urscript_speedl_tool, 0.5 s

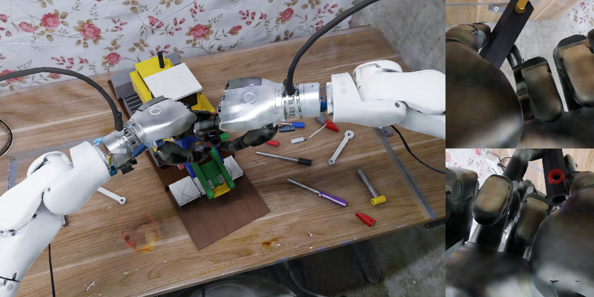R -15 569 401, -52 84 -15, 84 48 -24, 20, tips 53 -139 240, 53 -170 241, 48 -134 149, 70 -130 139, 78 -143 115. L -23 604 426, 65 74 16, 24 -41 88, 20, tips -24 142 237, -24 170 237, -7 147 143, 14 148 139, 24 161 123. Camera 893, 0 83 56, 100 0 0

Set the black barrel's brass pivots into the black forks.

speedl(in_tool([0.006, 0.003, 0.001, 0.00, 0.01, 0.01]), a=5) # right
rq_move(144) # right
set_thumb([-0.006, 0.018, 0.008]) # right
set_index([-0.003, -0.017, 0.006]) # right
set_middle([0.000, 0.000, 0.000]) # right
set_ring([0.000, 0.000, 0.000]) # right
set_little([0.000, 0.000, 0.000]) # right
speedl(in_tool([0.000, -0.001, 0.000, 0.00, 0.00, 0.00]), a=5) # left
rq_move(255) # left
set_thumb([0.000, 0.000, 0.000]) # left
set_index([0.000, 0.000, 0.000]) # left
set_middle([0.000, 0.000, 0.000]) # left
set_ring([0.000, 0.000, 0.000]) # left
set_little([0.000, 0.000, 0.000]) # left
